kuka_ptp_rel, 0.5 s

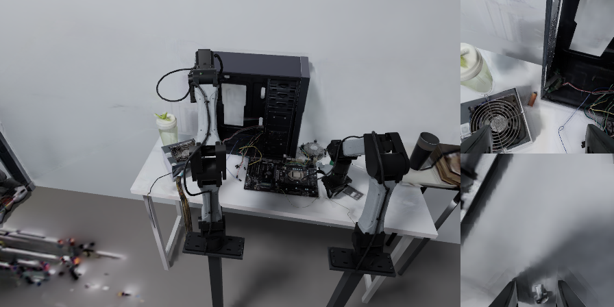R joints 11 104 59 -46 0 -21, 289 -191 13, -2 1 -100, 54 -84 -1, 25. L joints 11 85 111 -68 -3 -3, 364 330 396, 73 20 -66, 26 -97 0, 57. Camera -577 120 979, 74 9 -67, 12 -99 0

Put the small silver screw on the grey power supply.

R: PTP_REL {A1 0.26, A2 -0.19, A3 1.66, A4 -1.82, A5 0.11, A6 0.13}
R: GRIP(0.0)
L: GRIP(56.9)
